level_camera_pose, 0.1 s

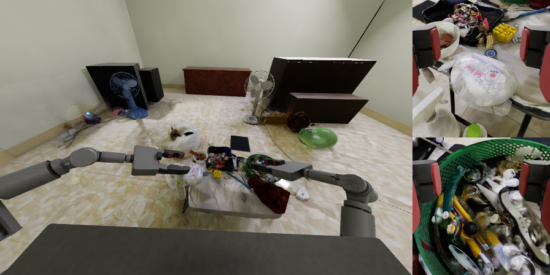R 400 673 550, -32 62 71, 93 7 36, 106. L -136 587 487, 80 50 34, 37 4 -93, 106. Base. Camera 760, 0 62 79, 100 -1 0
R600668388468562571593507536106 L466647372580550534537504407106 B500500500

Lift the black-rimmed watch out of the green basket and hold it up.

R595668392469564570595519525106
